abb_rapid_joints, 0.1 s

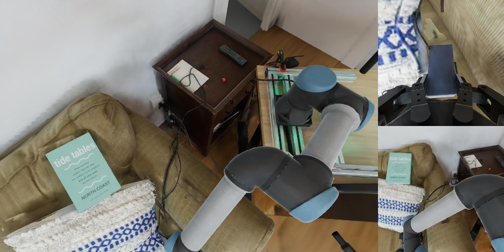R joints -128 -14 55 -110 -125 123, 452 571 69, 28 -58 -76, -90 -43 0, 41. Camera 412 562 1165, 3 -46 -89, -100 -7 0
MoveAbsJ [-127.6,-14.2,55.2,-110.0,-125.0,123.3], vmax, fine, tool0;
g_MoveTo 41.1;

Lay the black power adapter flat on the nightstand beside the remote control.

MoveAbsJ [-125.7,-16.8,51.8,-102.7,-124.1,126.0], vmax, fine, tool0;
g_MoveTo 0.8;
